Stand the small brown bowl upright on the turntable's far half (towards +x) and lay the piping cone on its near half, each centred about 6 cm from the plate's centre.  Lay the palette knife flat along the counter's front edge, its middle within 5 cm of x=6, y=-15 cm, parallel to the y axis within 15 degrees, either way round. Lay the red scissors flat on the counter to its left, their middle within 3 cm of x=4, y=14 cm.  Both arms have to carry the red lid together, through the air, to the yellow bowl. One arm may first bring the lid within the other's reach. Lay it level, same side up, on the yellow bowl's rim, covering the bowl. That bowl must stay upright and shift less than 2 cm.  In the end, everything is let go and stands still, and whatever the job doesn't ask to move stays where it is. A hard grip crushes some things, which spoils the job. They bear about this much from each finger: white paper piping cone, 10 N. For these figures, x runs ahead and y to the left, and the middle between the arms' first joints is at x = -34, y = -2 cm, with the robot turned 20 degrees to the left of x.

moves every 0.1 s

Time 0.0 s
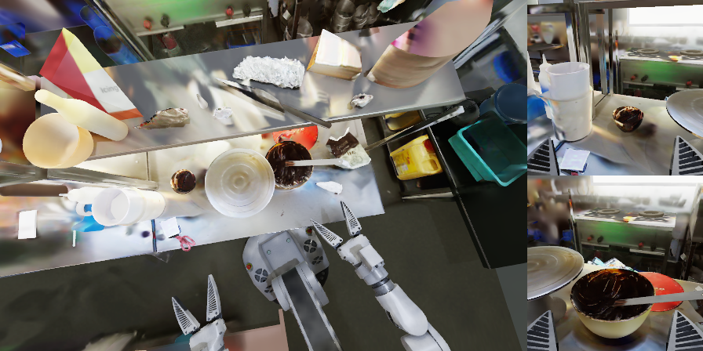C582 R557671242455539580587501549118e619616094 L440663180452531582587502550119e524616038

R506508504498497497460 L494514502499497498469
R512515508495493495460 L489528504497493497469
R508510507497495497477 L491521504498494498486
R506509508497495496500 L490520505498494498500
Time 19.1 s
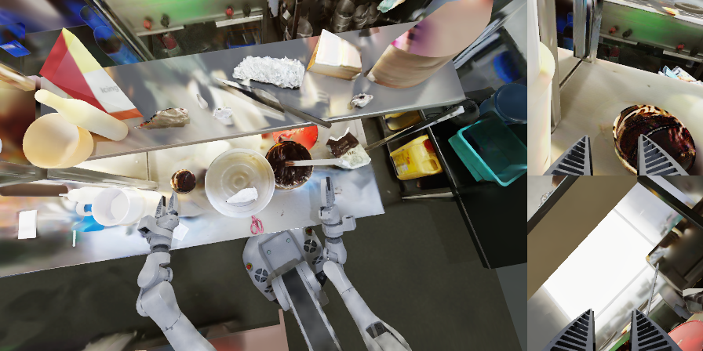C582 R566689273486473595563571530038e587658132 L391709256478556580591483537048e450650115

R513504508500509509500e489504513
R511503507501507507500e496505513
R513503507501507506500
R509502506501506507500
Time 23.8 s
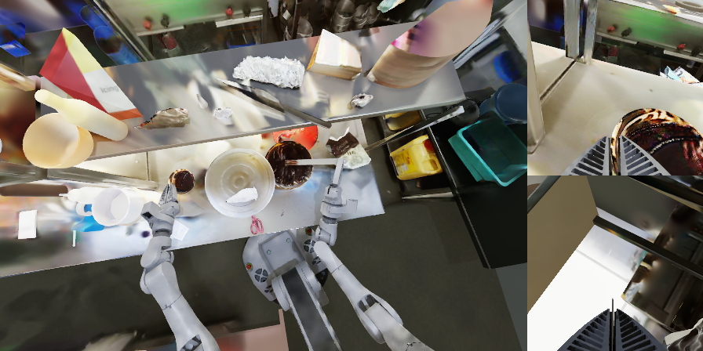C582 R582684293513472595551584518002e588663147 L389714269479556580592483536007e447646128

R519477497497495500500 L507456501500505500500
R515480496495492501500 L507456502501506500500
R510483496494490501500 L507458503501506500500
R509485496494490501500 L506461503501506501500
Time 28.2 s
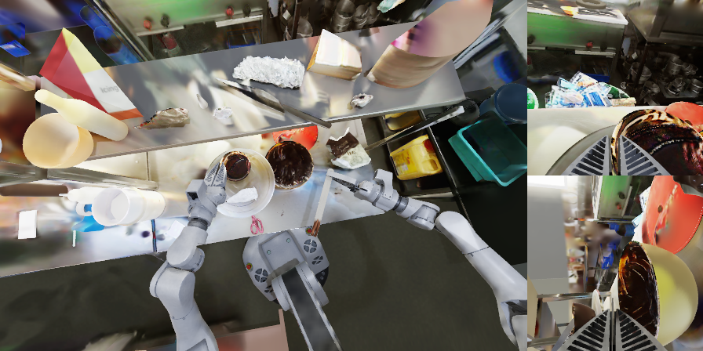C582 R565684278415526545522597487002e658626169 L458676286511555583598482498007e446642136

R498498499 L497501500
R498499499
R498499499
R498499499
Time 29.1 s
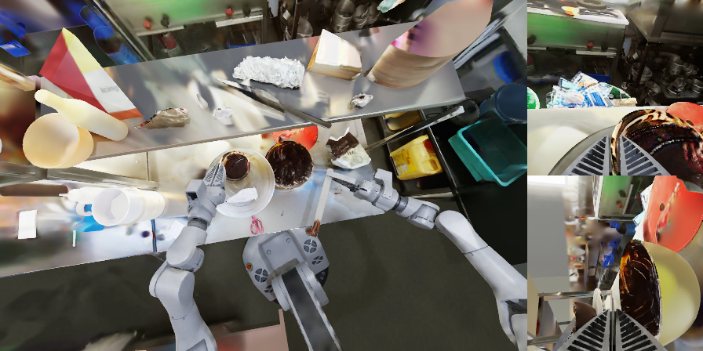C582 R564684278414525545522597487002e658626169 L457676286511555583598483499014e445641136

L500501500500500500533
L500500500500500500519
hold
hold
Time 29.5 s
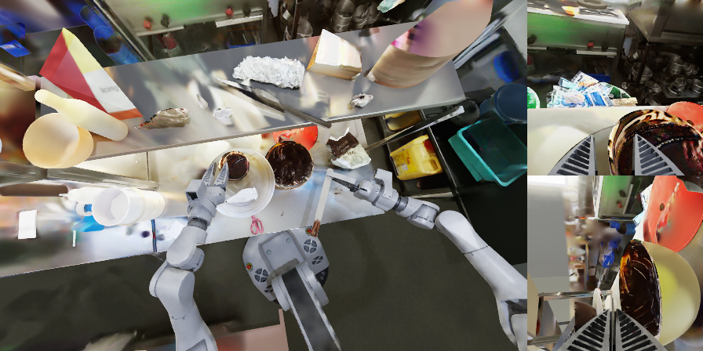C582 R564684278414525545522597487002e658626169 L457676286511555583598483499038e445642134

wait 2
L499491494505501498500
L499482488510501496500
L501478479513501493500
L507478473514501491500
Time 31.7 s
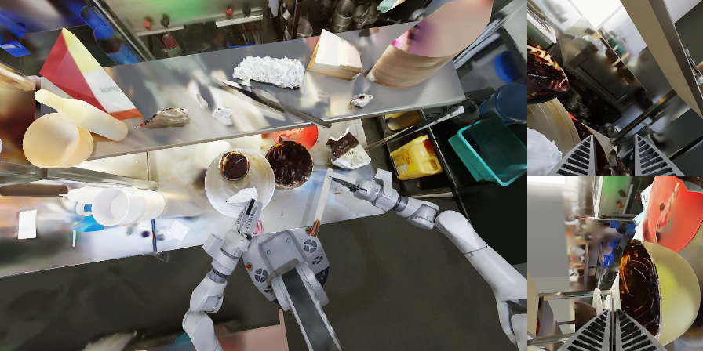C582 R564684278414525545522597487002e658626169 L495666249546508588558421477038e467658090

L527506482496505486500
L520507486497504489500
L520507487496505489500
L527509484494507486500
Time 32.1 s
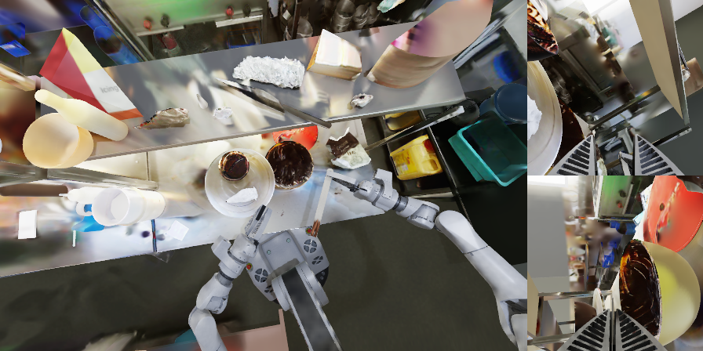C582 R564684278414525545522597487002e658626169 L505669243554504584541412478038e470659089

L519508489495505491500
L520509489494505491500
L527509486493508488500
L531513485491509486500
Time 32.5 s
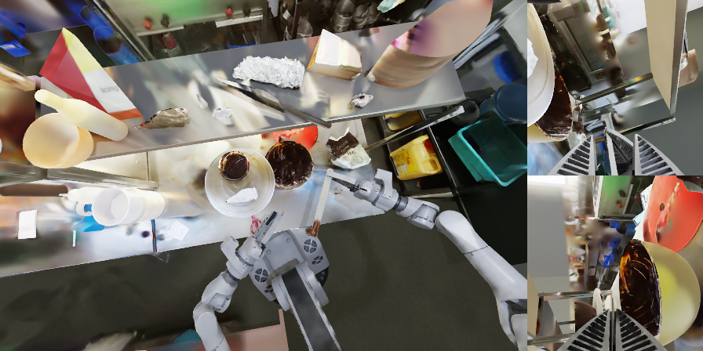C582 R564684278414525545522597487002e658626169 L515673238562503579525404484038e471659090

L530512486491509486500
L531511486491509486500
L530511486491509486500e488498509
L530511486492509485500e483496510
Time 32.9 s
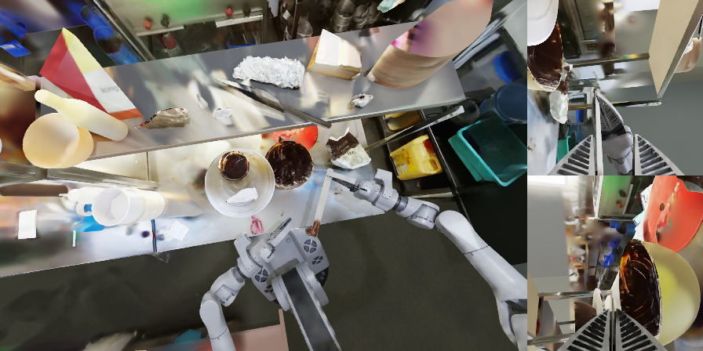C582 R564684278414525545522597487002e658626169 L529677231572497569502400494038e470660094

L522516487492507488500
L513509492495504493500
L513504493496504494500e488496507
L515503493496505493500e484495510
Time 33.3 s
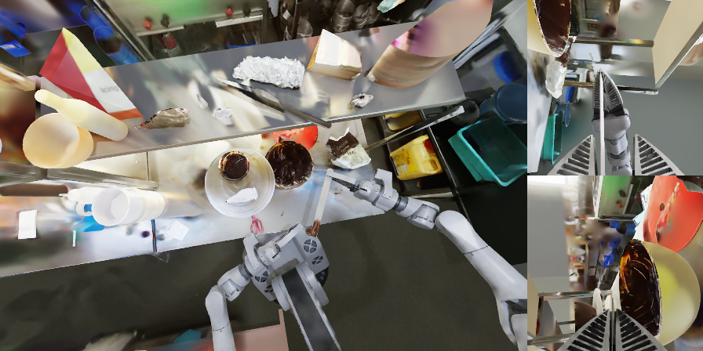C582 R564684278414525545522597487002e658626169 L537680227577493564489401503038e466659097

L509508495496504494500
L507505497497503495500
L506501497498502496500
L506499498498502497500e489495505
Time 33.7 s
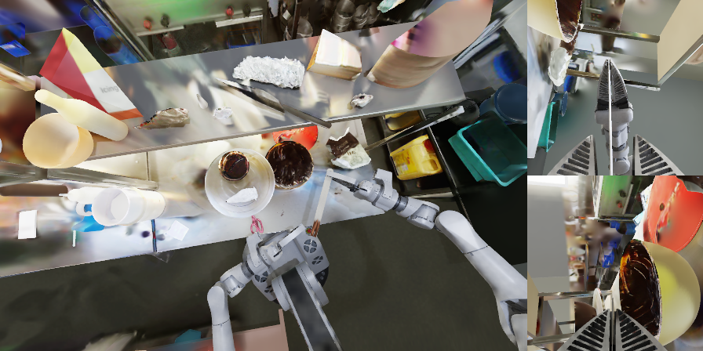C582 R564684278414525545522597487002e658626169 L540682225579491561483402508038e464658100

L507500498498502497500e486494506
L500504499499501498500
L501502499
L503502498499501498500
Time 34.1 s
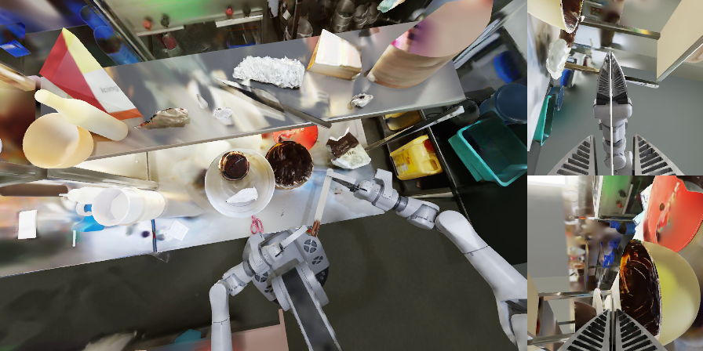C582 R564684278414525545522597487002e658626169 L542683224580490560480402510038e461657102

L505501498498502498500e492496506
L505499498499502497500e490495507
L498501501
L497501502
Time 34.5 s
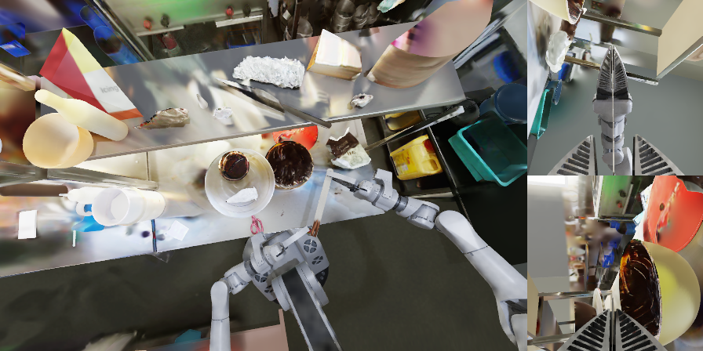C582 R564684278414525545522597487002e658626169 L544683223580488558477403512038e459656104

hold
hold
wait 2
L510498508
L521497516
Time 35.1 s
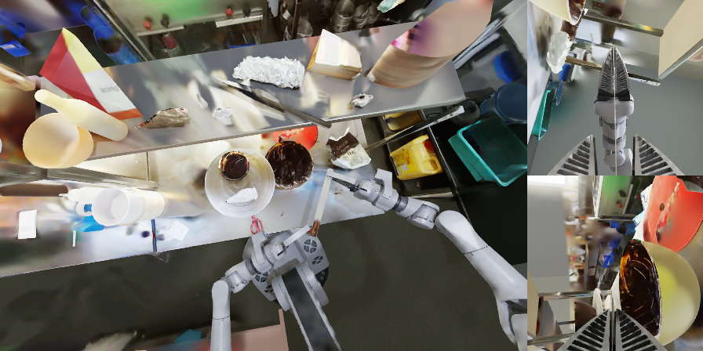C582 R564684278414525545522597487002e658626169 L546684225581489558478403512038e459656105

L523495518
L520494516
L515496512
L512497509
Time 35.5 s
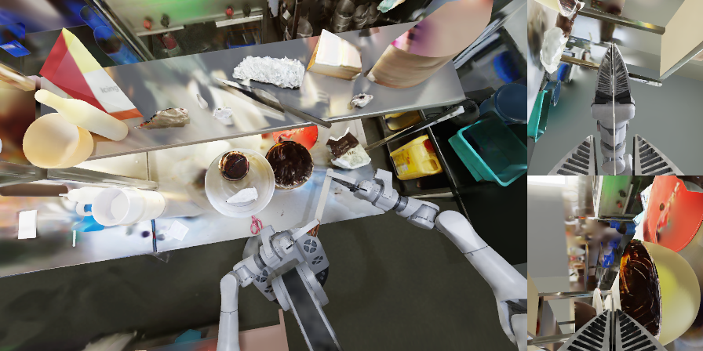C582 R564684278414525545522597487002e658626169 L553682230580488558478403511038e463658110

L508498507
L507498506e499499506
L504499503500500500495e498499504
L499499502500500500495
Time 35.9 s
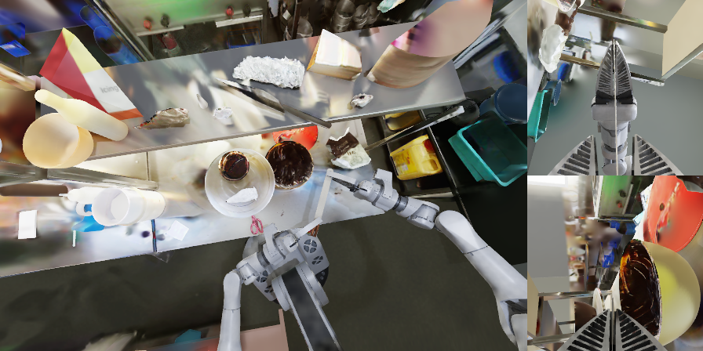C582 R564684278414525545522597487002e658626169 L556682232581489558478403512035e464659112

L498498502500500500492
L498498501500500500492
L499499500500500500492
L499498500500500500492
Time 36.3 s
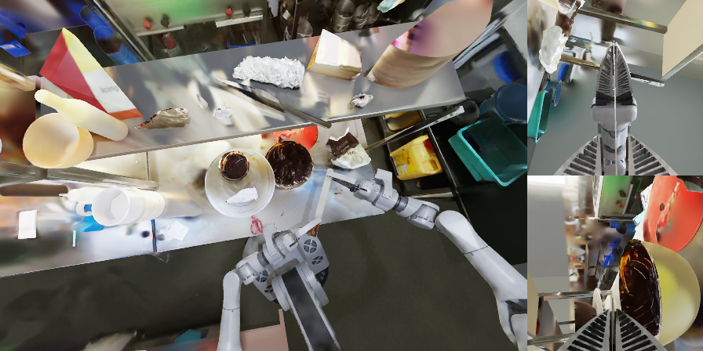C582 R564684278414525545522597487002e658626169 L555682232581489558478403512022e463658112

L500498500500500500492
L500499500500500500492
L500500500500500500493
L500500500500500500494
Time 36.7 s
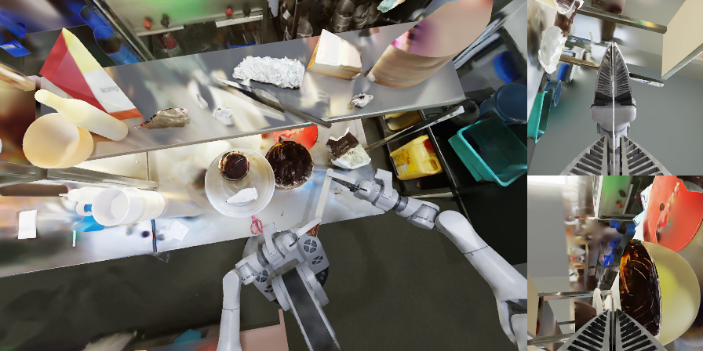C582 R564684278414525545522597487002e658626169 L555682232581489558478403512009e463658112

L500500500500500500495
L500500500500500500495
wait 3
L500500500500500500506
R500500500500500500533
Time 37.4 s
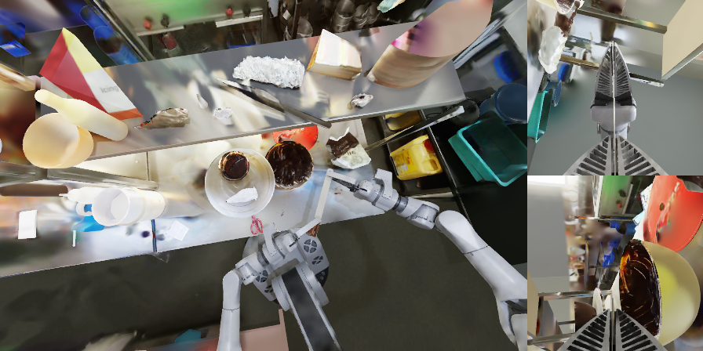C582 R564684278414525545522597487008e658626169 L555682232581489558478403512002e463658112

R500500500500500500533
R500500500500500500520
hold
hold
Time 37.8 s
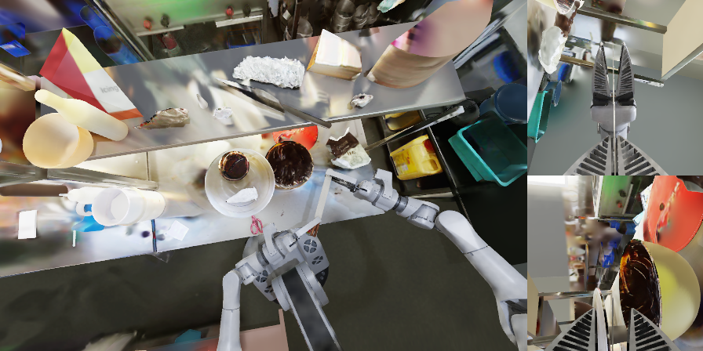C582 R564684278414525545522597487033e658626169 L555682232581489558478403512002e463658112

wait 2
R513496494
R526493488
R525497501497506498500
R516500517494513496500
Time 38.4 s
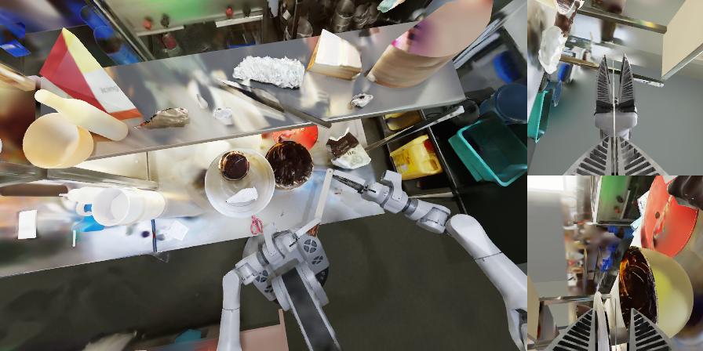C582 R571681278417528549523596484033e660624165 L555682232581489558478403512002e464659111

R507498530495516496500 L507508500499496502500
R503499533495516495500 L514516500498492504500
R501498525497511497500 L513513499498493503500
R500498526497510498500 L515515499498492504500
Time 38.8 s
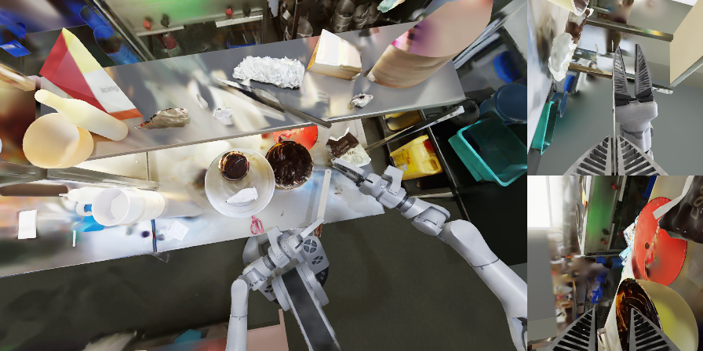C582 R572681289429536561524593473033e660625162 L559687232576494565482402512002e469661104

R499500533496513497500 L520522500497488506500
R497498528498511497500e494511505 L519518499497490504500
R494501528498510497500e492513511 L519515497497491503500
R492505533497511497500 L518518500497490505500
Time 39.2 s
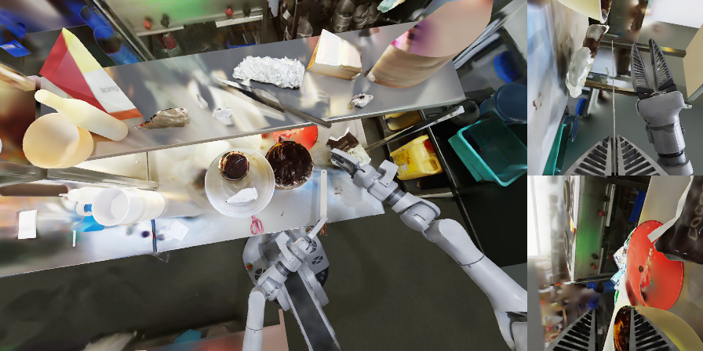C582 R571684300441543569524590465033e657628166 L566695232566503575488402514002e480663095

R489502538498511498500 L522519498497489505500
R487503537499509498500 L519518502497489505500
R486505537499507498500 L518518504497489504500
R487506537500507499500 L517519505497489504500
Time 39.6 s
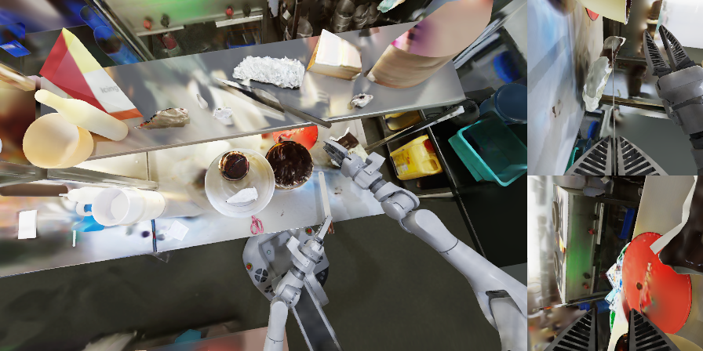C582 R565690312451547573523588458033e652633177 L573704233553511584494402516002e492663089

R493498527501505500500e486512518 L511512502498493502500
R491499526501504500500 L505512512499493501500
R488510527499505499500 L503518523499491502500
R485509533500506499500 L506520528498491502500
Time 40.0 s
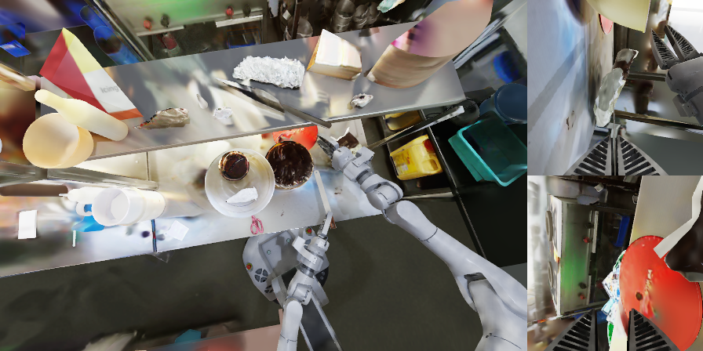C582 R561696321456550575522587455033e645638185 L576711238543515589495402519002e501663092

R491497527502504500500 L503509519499494501500
R491499526501504500500 L500506521500496501500e514500517
R488511527499505499500 L497510527500495501500
R484511532499505499500 L494511533500494500500
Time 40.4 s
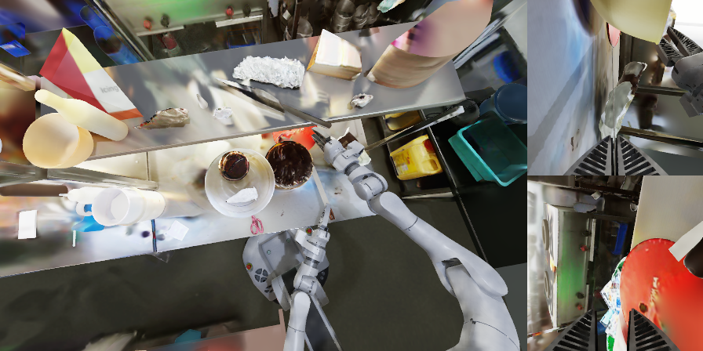C582 R556701330461551576521586453033e636644192 L576716247537516592494402520002e507664099

R490500524501503500500 L496505522501496500500
R489501523501504501500e473513511 L496503517
R487512526499505500500e464516514 L497506517500498500500
R481515529498505500500 L495506520500496500500
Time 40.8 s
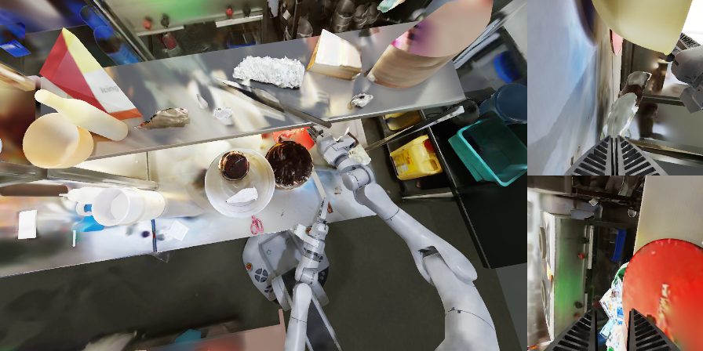C582 R551705339465553578520585451033e624649198 L575720254534516593493402520002e509664107

R488504521500503500500 L497502514
R488504521500504500500 L497501509e492501514
R487513525499505499500 L497503508e490501513
R482514529499505500500 L495506508
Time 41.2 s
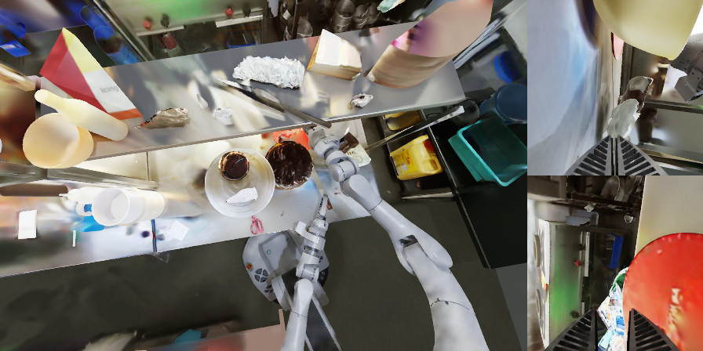C582 R547711348470554579518584449033e611651204 L575721257532516593493402520002e508664112

R488504520500503500500 L496503505
R486505518500502500500 L497502506499499500500
R486511520500503499500 L496505507
R485509518 L497504506e493500512
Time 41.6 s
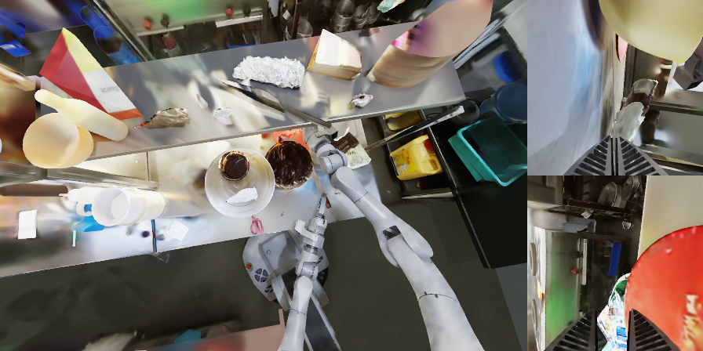C582 R543715355475555580517583448033e599650209 L574723258532517593492402521002e507663115

R487507515 L496504506e491500513
R491509512500501501500 L495507506499500501500
R492509509 L496506506
R493504505 L499504503
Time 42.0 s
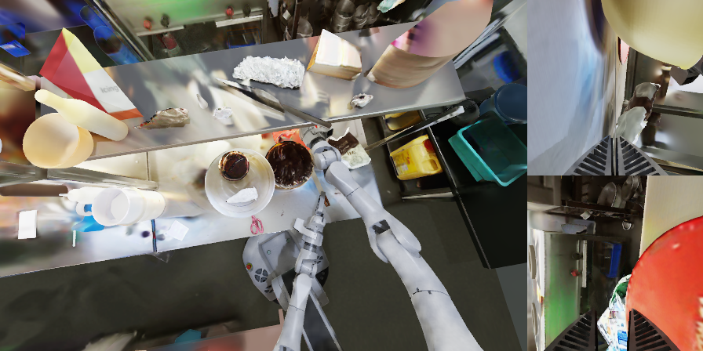C582 R540719360475555580516584447033e590648213 L573724260531518593492403521003e505663118

R494504504 L499503501
R495505504 L499503500
R495506503 L499503500e494500506
R495504503 L499502500e493500506
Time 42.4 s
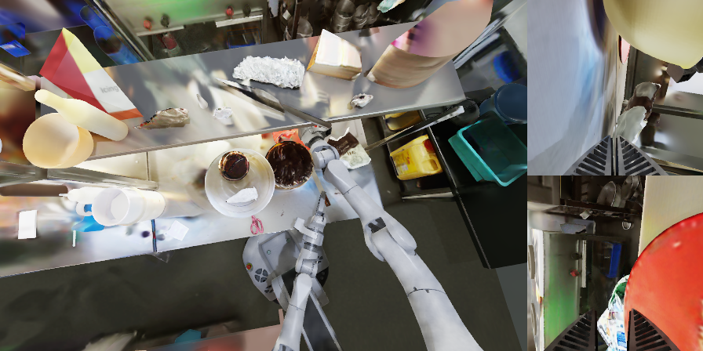C582 R540721361475555580516584447033e586647215 L574724260532518593492403521003e505663120

R496504502 L497503500
R495503503 L499502500
R496504502
R495503502
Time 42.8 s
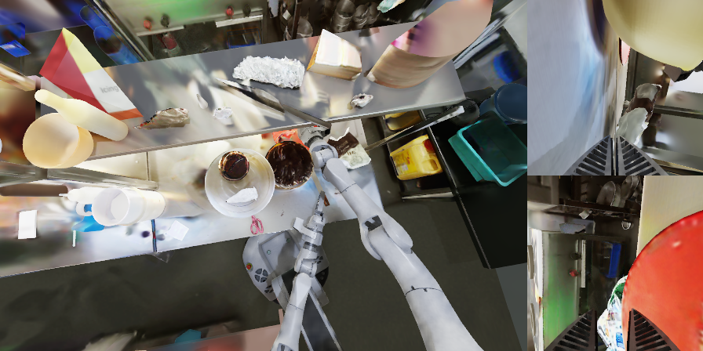C582 R539723362475555580516584447033e583645216 L573725261531518593492403521003e504663120

R496501501
R496499500
R497500499
R498500499
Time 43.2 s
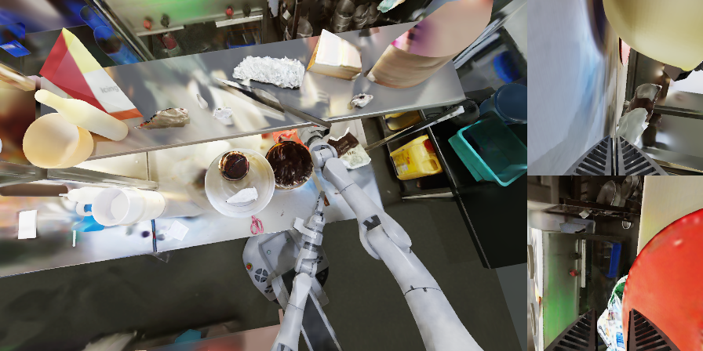C582 R539723363475555580515584448033e581645216 L573725261531518593492403521003e504663120

R498501499
hold
hold
hold
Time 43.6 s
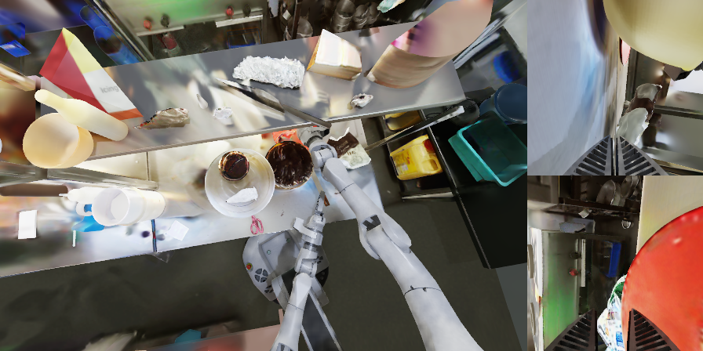C582 R539723362475555580516584447033e581645216 L573725260531518593492403521003e504663120

hold
hold
R500501500
hold
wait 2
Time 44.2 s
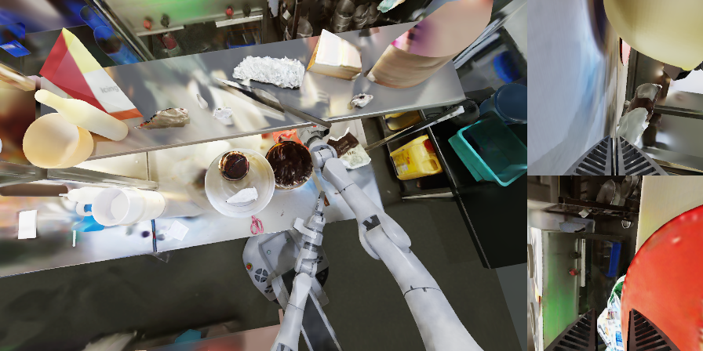C582 R539724362475555580516584447033e581644216 L573725260531518593492403521003e504663120

R500507500
R500508500
R499506500
R499503501
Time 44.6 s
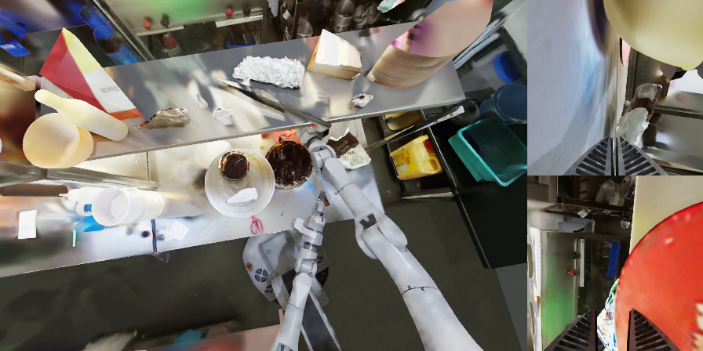C582 R539726362475555580516584448033e577643217 L573725260531518593492403521003e504663120

R499504500
R499503500
R499503500
R500503499
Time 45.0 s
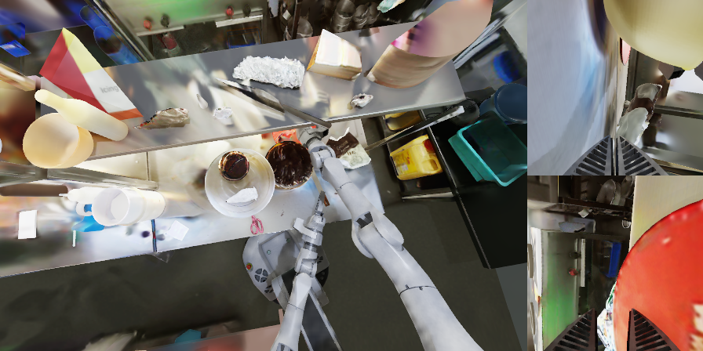C582 R538727363475554580516584448033e573640219 L573725260531518593492403521003e504663120

R500502499
R501503499
R502505499
R501504498e503502499
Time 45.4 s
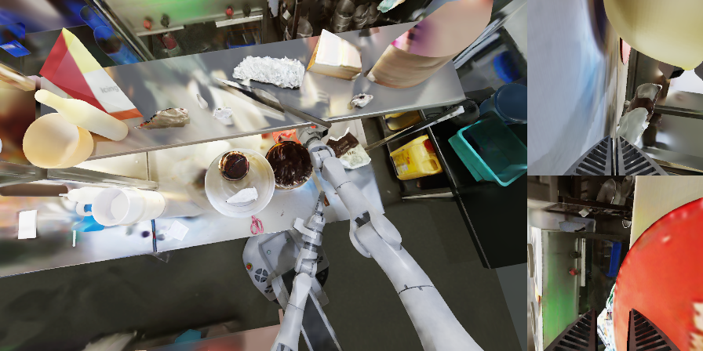C582 R538727363474554580515584448033e571639219 L573725260531518593492403521003e504663120

R501504498e508505497
R505504499
R506503500
R505503499
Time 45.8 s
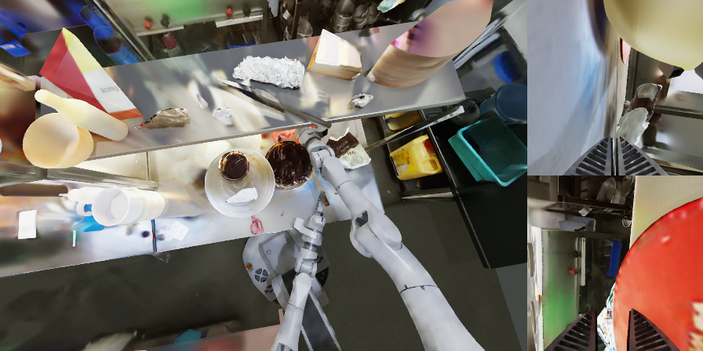C582 R537727363474554580515584448032e573640219 L573725260531518593492403521003e504663120

R503504499
R503504499
R503503499e502503498
R503503499e504503498
